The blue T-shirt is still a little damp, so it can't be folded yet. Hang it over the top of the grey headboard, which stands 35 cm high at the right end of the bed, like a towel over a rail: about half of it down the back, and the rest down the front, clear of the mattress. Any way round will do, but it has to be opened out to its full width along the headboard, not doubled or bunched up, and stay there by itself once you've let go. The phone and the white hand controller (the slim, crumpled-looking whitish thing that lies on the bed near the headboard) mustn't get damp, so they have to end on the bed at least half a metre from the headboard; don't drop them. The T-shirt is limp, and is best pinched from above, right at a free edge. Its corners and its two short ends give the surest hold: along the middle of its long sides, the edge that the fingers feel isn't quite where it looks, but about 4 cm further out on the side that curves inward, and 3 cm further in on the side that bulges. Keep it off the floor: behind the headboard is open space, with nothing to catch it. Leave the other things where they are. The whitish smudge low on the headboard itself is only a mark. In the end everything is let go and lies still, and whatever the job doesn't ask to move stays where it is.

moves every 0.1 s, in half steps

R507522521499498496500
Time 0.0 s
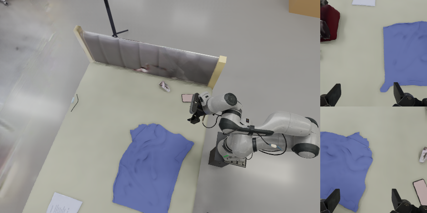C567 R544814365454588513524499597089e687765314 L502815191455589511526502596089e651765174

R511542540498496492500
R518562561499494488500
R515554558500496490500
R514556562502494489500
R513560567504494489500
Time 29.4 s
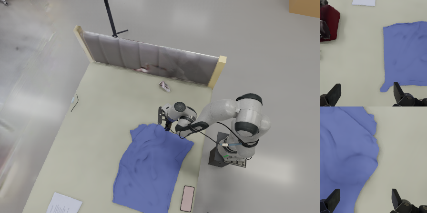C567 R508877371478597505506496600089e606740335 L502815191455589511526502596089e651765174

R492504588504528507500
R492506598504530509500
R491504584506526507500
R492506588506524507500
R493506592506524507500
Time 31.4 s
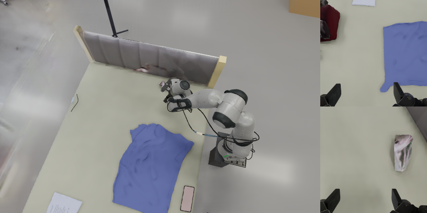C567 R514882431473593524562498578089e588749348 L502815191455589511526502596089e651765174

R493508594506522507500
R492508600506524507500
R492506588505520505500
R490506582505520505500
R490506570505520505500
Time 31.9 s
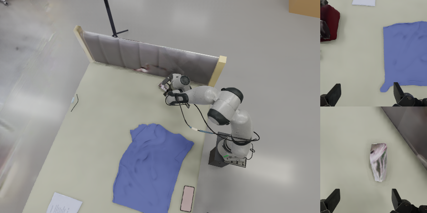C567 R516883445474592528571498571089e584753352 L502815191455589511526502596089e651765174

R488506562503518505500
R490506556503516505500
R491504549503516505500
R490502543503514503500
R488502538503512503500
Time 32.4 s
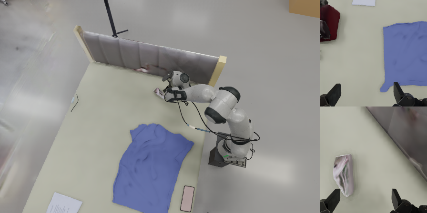C567 R516884452474592531575499566089e581756355 L502815191455589511526502596089e651765174

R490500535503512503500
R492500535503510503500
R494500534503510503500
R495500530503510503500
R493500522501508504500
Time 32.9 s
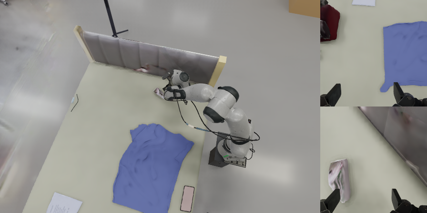C567 R516885456475591532578499563089e580758357 L502815191455589511526502596089e651765174

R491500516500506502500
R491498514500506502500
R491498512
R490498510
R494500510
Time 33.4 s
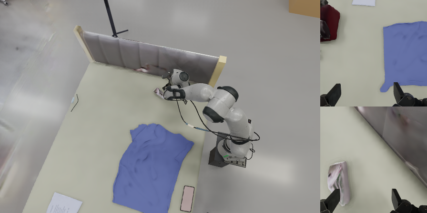C567 R515885457474591533579500561089e579758357 L502815191455589511526502596089e651765174

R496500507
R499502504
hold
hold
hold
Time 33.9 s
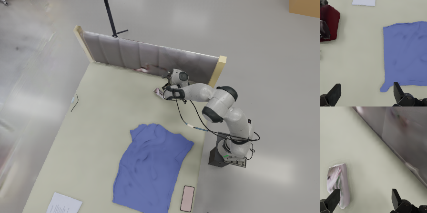C567 R515885458475591533580500560089e579759358 L502815191455589511526502596089e651765174

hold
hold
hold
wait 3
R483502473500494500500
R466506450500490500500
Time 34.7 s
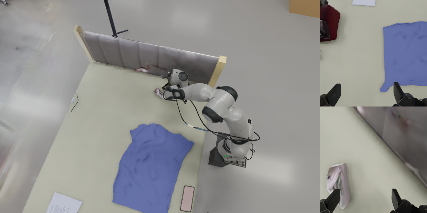C567 R514885457475591533579500562089e579759357 L502815191455589511526502596089e651765174

R451510429500486500500
R443520421502484500500
R441530421502484500500
R455530441504488501500
R469546472504492499500
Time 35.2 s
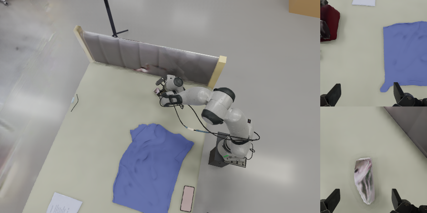C567 R502889444471591529573501569089e576760356 L502815191455589511526502596089e651765174

R482556500504496499500
R490554517
R488552527
R486546528
R483540524507498503500
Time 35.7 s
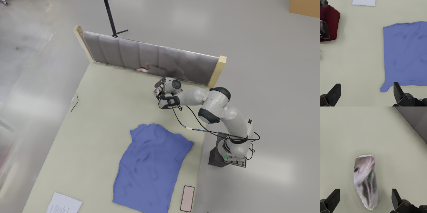C567 R501898445472592529573501569089e573765359 L502815191455589511526502596089e651765174

R482534521507498503500
R484528518504498501500
R487524515
R489520515
R489520513
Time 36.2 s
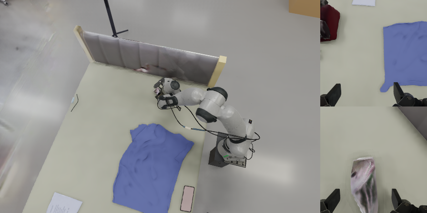C567 R499902447472591529573500569089e571769361 L502815191455589511526502596089e651765174

R491522512
R492518510
R494514508
R494510508
R495506505
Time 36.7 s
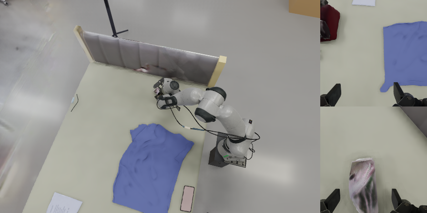C567 R498904448472591529573500569089e570771362 L502815191455589511526502596089e651765174

R497504505
R499502504
hold
hold
hold
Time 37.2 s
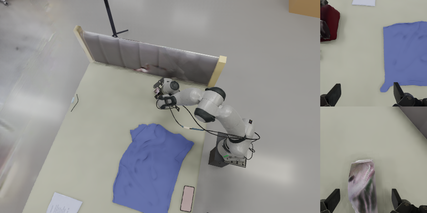C567 R498905448471591530572500569089e569772363 L502815191455589511526502596089e651765174

hold
hold
R500500498500500500460
R500500498500500500460
R500500498500500500460
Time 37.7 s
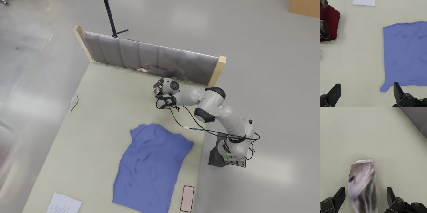C567 R498905448471591530572500569070e569772363 L502815191455589511526502596089e651765174

R502500500500500500460
R502500500500500500460
R502500500500500500460
R502500500500500500460
R502500500500500500460
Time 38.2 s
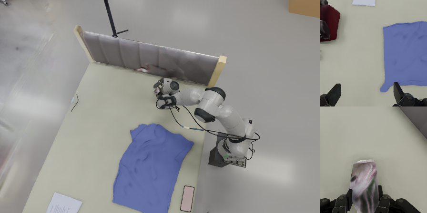C567 R498904448471591530572500569043e569772363 L502815191455589511526502596089e651765174

R502500500500500500460
R502500500500500500460
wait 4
R499466496
R496434493
R483406479
R473384461
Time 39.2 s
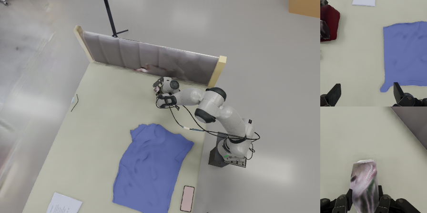C567 R496899449470590532572499570043e570770361 L502815191455589511526502596089e651765174

R477406456
R491436459
R508468472495504497490
R519488483495504495490
R518492488497504495490
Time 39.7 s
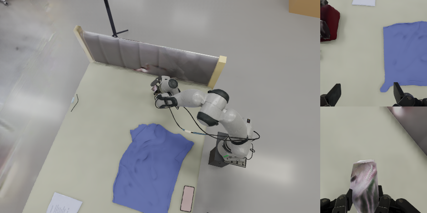C567 R493890446470590531571500570043e571765355 L502815191455589511526502596089e651765174

R511490487497504497490
R505486487
R501486487
R500490492
R501494498
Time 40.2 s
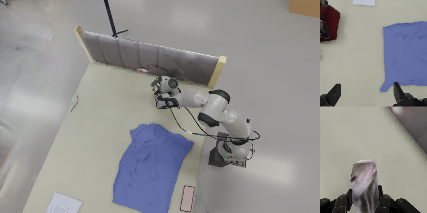C567 R494889444471591531572500569043e572763354 L502815191455589511526502596089e651765174

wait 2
R499504502
R497504503
R497502503
R497502503
R497502503
R497502503
R497502503
R475502481500494500490
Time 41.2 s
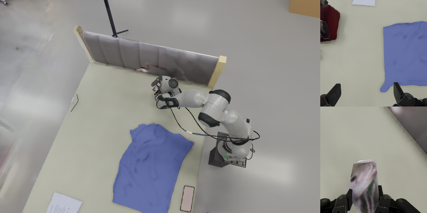C567 R494889444471591530572500569043e572763353 L502815191455589511526502596089e651765174

R454502459500490500490
R435502439500486500490
R441502448500490500490
R438502447500490502490
R437502449500488500490
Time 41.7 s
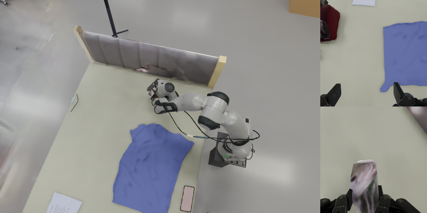C567 R486889433469591528567499574043e570763350 L502815191455589511526502596089e651765174

R430502446500486500490
R443504460500490500490
R439506457500490500490
R436508453500490500490
R428508447500488500490
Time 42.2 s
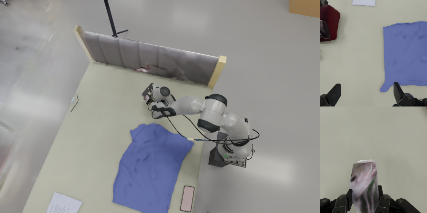C567 R476888423467591526561499580043e569764346 L502815191455589511526502596089e651765174

R439508459500490500490
R436508455500490500490
R434508454500488500490
R426508445500488500490
R437508457500490500490
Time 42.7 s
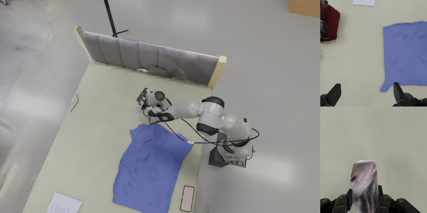C567 R465888413465591523554500584043e566766343 L502815191455589511526502596089e651765174

R434510454500490500490
R431512452500488500490
R425512443500486500490
R439512457500490500490
R436514453500490500490
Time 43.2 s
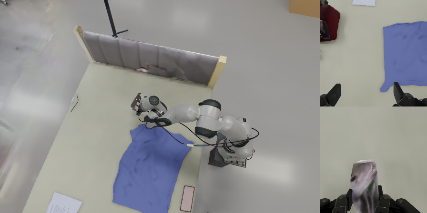C567 R455888402463591520547500588043e563768340 L502815191455589511526502596089e651765174

R431514452500488500490
R423514444500486500490
R436514455500490500490
R434514454500488500490
R431516450500488500490
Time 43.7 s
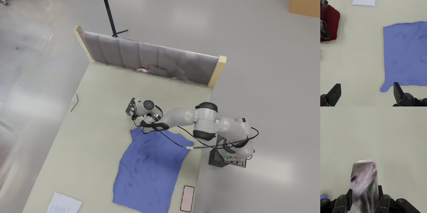C567 R446889393462591518541499591043e560772337 L502815191455589511526502596089e651765174

R423518442500486500490
R434516456500490500490
R431518452500488500490
R429520449500486500490
R423520442500486500490
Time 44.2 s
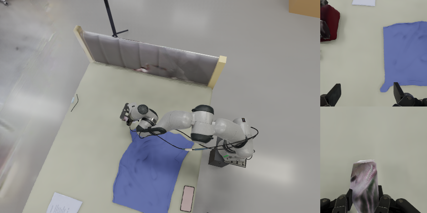C567 R435890382461591514532499595043e556777335 L502815191455589511526502596089e651765174

R436518453500488500490
R431520450500488500490
R428520447498488500490
R421522440498486500490
R434520454499488502490
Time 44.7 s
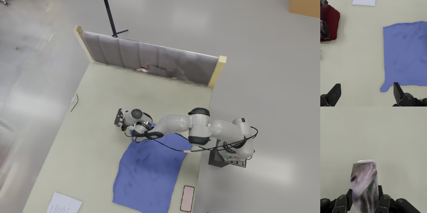C567 R426891372460591511524499597043e553783334 L502815191455589511526502596089e651765174

R431524450500488502490
R431530448500488500490
R428532445500488500490
R438528455500490500490
R447536465
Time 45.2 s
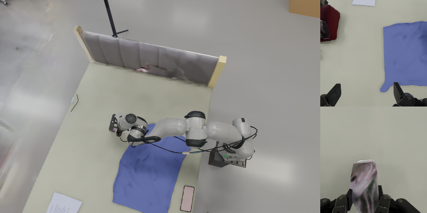C567 R416894362459591508516499599043e549792332 L502815191455589511526502596089e651765174

R455542473
R460544478
R465542481
R469538482
R476528487
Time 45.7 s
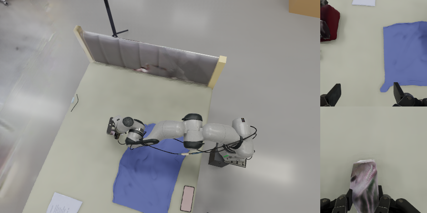C567 R411899359459591507515499599043e547800332 L502815191455589511526502596089e651765174

R481526490
R486526493
R488528494
R490528494
R491526496
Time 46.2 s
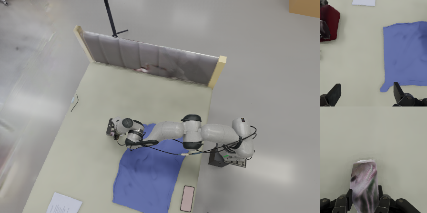C567 R410902358459591507515499599043e546803332 L502815191455589511526502596089e651765174

R491526498
R491520498
R491518498
R494514499
R494512499
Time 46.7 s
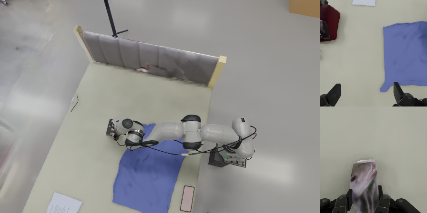C567 R409903358459591507515499599043e546805332 L502815191455589511526502596089e651765174

R494512499
R494512499
R496512501
R497510503
R499506502
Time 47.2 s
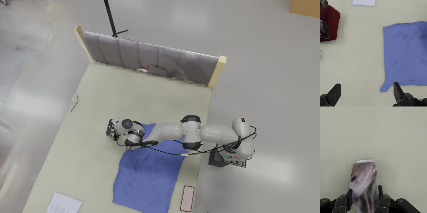C567 R409904357459591507515499599043e546807332 L502815191455589511526502596089e651765174

hold
hold
hold
hold
hold
R501498498498500500524
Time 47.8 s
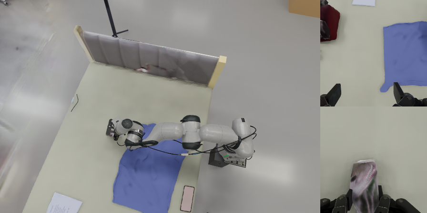C567 R409905358459591507516499599043e546808332 L502815191455589511526502596089e651765174

R501498498498500500524
R501498498498500500524
R502500500500500500517
R504502499500500500508
hold
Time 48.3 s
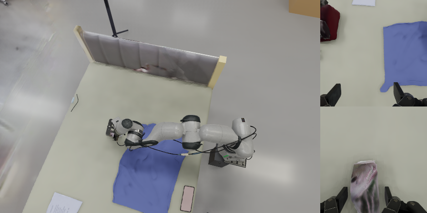C567 R408904358459591507516500599067e546808332 L502815191455589511526502596089e651765174

hold
hold
hold
hold
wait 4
R500496500
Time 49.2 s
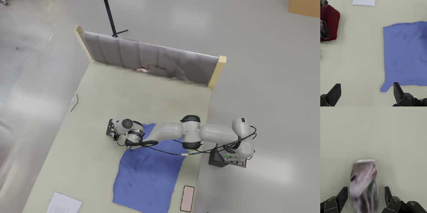C567 R409905358459591507516499599067e546808332 L502815191455589511526502596089e651765174

R500496498
R500496498
hold
hold
hold
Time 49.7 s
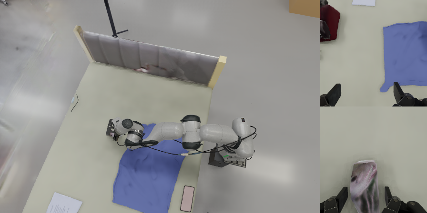C567 R409904358459591507516500599067e546806332 L502815191455589511526502596089e651765174

R522458497
R541416492
R576390491499500496500
R608380489498500492500
R630412495497500486500
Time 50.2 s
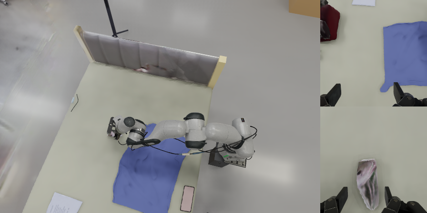C567 R415891356458591507517501599067e550791331 L502815191455589511526502596089e651765174

R640448501498502484500
R641478506498502482500
R607496510501502485500
R597500512501502487500
R592498516502502489500
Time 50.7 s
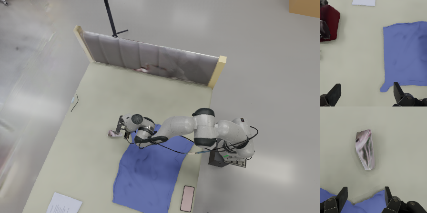C567 R436887356468595504520502598067e559772329 L502815191455589511526502596089e651765174

R596498517501502487500
R574492518502500491500
R576490519502500491500
R580488518502502491500
R589490521502502489500
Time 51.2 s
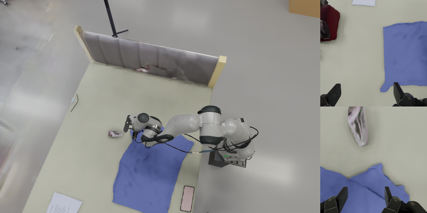C567 R452889356475597503522502598067e565764329 L502815191455589511526502596089e651765174

R570488517502502491500
R570486519502502491500
R574486518502502489500
R585488519501504487500
R566486518502504491500
